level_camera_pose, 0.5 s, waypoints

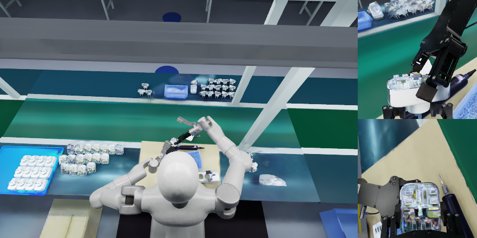R 1 1229 586, -74 64 -20, 26 55 79, 58. L -16 1259 570, 54 34 77, 82 -1 -57, 34. Camera 1383, 1 84 54, 100 -1 0
R500807396426564480526555579058 L496815393554534577582499443034

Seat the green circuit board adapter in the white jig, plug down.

R500807396426564480526555579048 L496815392554533577582499443054
